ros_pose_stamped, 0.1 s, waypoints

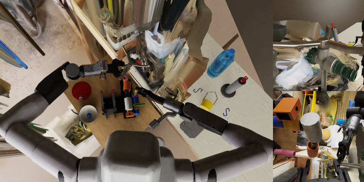R 367 -11 193, 45 87 -18, 7 17 98, 53. L 471 52 242, 26 -91 -32, -94 -16 -31, 12. Camera 46 10 1223, 30 -1 -95, 3 -100 1
right_pose: {position: {x: 0.3670, y: -0.0109, z: 0.1926}, orientation: {x: 0.175, y: 0.749, z: 0.620, w: 0.155}}
right_gripper: {position: 0.0533}
left_pose: {position: {x: 0.4710, y: 0.0524, z: 0.2423}, orientation: {x: 0.559, y: -0.590, z: 0.516, w: 0.271}}
left_gripper: {position: 0.0118}

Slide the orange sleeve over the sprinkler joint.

right_pose: {position: {x: 0.3680, y: 0.0035, z: 0.1665}, orientation: {x: 0.243, y: 0.729, z: 0.628, w: 0.125}}
right_gripper: {position: 0.0538}
left_pose: {position: {x: 0.4811, y: 0.0694, z: 0.1903}, orientation: {x: 0.661, y: -0.451, z: 0.523, w: 0.294}}
left_gripper: {position: 0.0000}
